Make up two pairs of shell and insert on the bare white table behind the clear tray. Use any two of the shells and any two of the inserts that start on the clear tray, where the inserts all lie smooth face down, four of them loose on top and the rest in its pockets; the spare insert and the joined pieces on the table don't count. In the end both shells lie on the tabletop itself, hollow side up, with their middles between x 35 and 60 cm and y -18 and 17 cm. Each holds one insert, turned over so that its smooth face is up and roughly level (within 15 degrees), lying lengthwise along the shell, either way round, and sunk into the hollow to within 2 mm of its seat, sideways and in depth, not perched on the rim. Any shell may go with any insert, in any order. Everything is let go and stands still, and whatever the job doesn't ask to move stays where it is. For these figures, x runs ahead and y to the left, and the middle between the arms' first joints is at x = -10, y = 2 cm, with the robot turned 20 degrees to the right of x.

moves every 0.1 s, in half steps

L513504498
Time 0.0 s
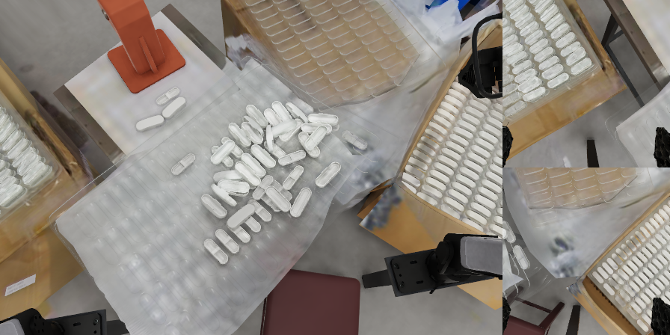C570 R594633337489589543598501522094 L376633301496588547598496518094

L528510500499498497500
L561522497496492494495
L589528494496488492495
L605530492499484491493
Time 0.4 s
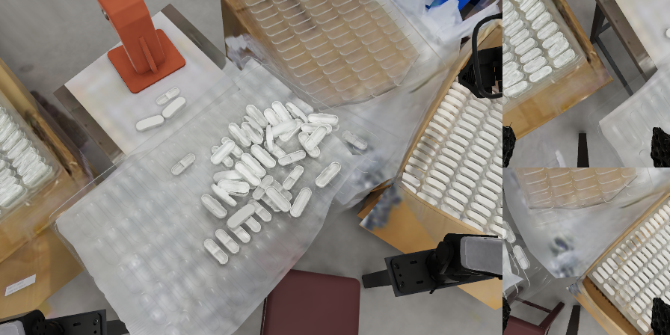C570 R594633337489589543598501522094 L388638302500590543599493516089

L603530491499478491495
L600532494499472491494
L599534496499468491500
L604538495499466491493
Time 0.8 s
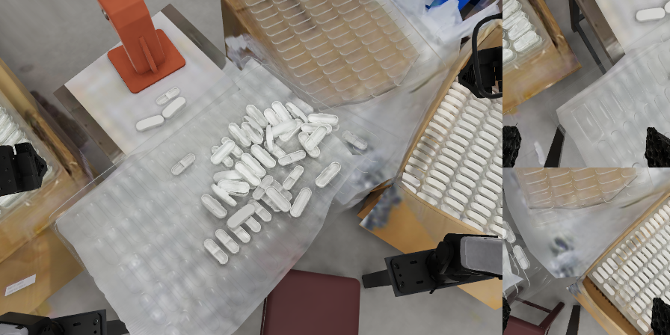C570 R594633337489589543598501522094 L408644300503592539598489519082

L608540497498464489495
L613544501496464488493
L616552504493464489495
L620554503495464490492
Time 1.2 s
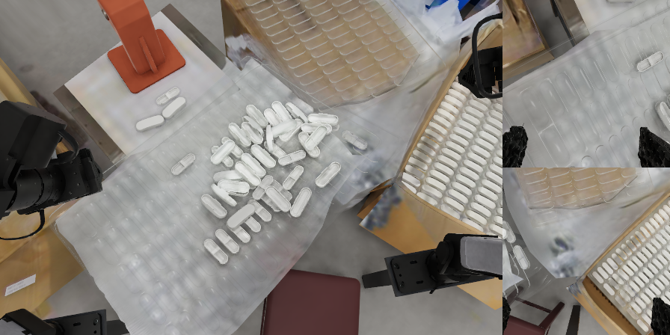C570 R594633337489589543598501522094 L430651299505593536595484528073

L623554502495464490494
L623552502495466490493
L624548505496466488495
L629538509498468487493
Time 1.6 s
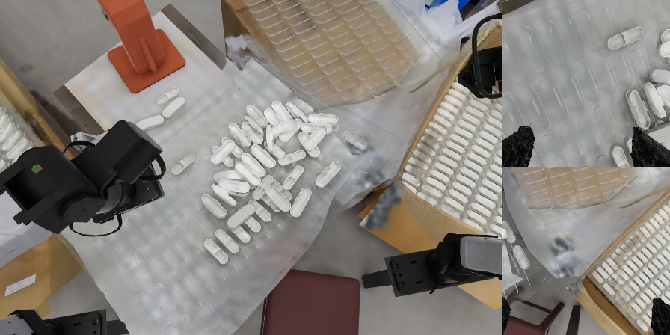C570 R594633337489589543598501522094 L451662297505595530591483539064

L634530511502470484495
L635530509502470484493
L634536506499472485495
L635538504498472487492
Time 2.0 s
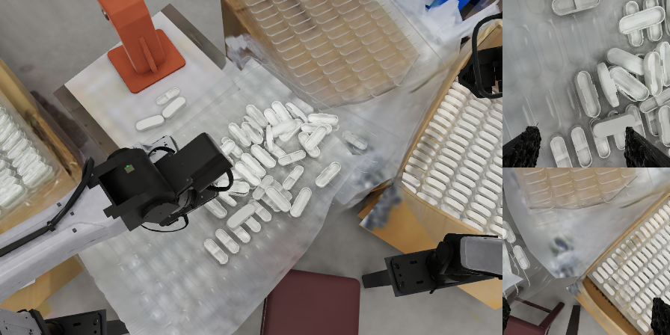C570 R594633337489589543598501522094 L471669298509595529585478547057

L635540503497474486494
L637540499494476487493
L636542496494476487495
L622540493491478488494
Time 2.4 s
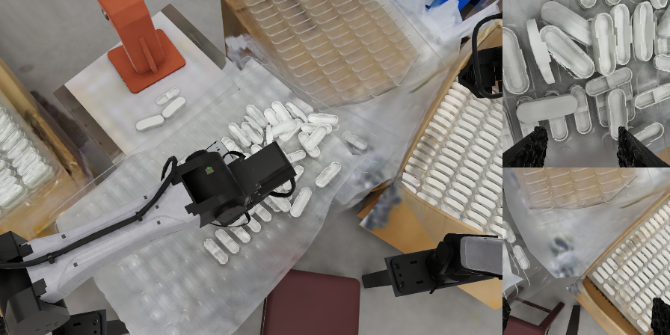C570 R594633337489589543598501522094 L498677300514595530577471556047

L603540486490482492500
L574532484489486494500
L549526482489488500500
L521522478488492504500
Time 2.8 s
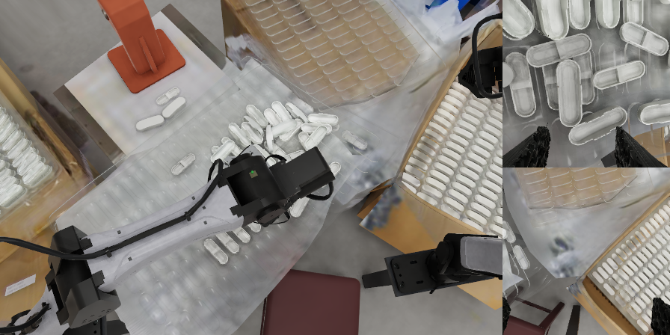C570 R594633337489589543598501522094 L513680301520593530571465561045

L508520477489494507500
L493520474490496511500
L490516475490498511500
L487516476491500512500
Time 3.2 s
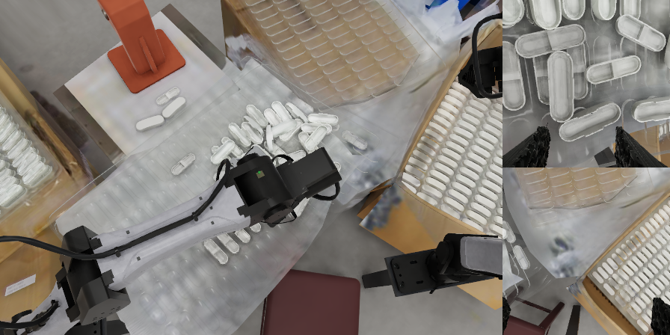C570 R594633337489589543598501522094 L515681301520593530569465563045

L485516477491502512500
L485518477491502512500
L487518478491502512500
L488514481492502510500
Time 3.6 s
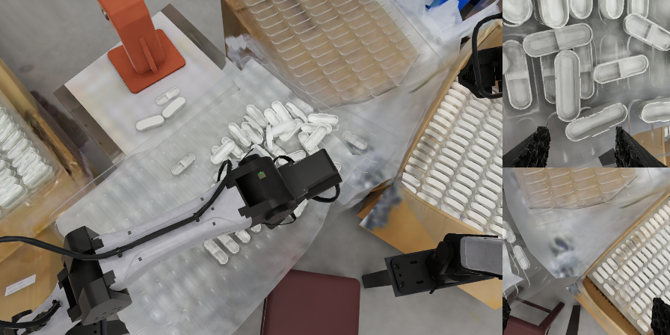C570 R594633337489589543598501522094 L514681300518594529570467564045

L490512486495500507500
L493506491
L495502496
L496500499
